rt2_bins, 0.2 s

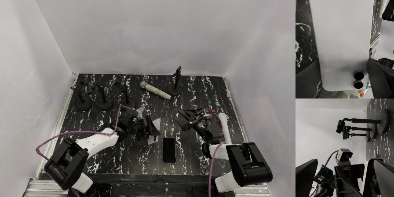R 346 -141 179, 80 60 1, 1 1 -100, 90. L 260 -6 110, 28 -77 -57, -2 -59 80, 71. Camera -82 36 943, 57 -1 -82, 1 -100 2

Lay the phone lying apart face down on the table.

0 128 128 127 128 128 128 1 125 132 123 155 124 131 170
